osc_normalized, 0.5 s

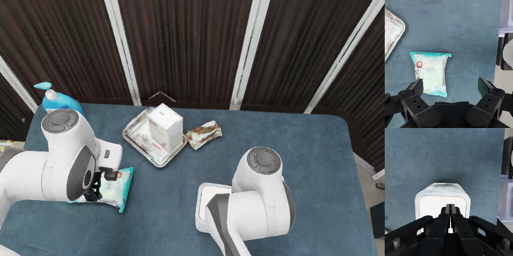R 300 -148 257, -1 0 -100, -100 4 1, 1. L 324 258 312, -3 0 -100, -100 -1 3, 85. Camera 57 -13 1129, 49 2 -87, 6 -100 1

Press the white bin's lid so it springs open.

[-0.059, 0.174, -0.147, 0.003, -0.003, -0.005, 0.99, 0.000, 0.000, 0.000, 0.000, 0.000, 0.000, -1.00]
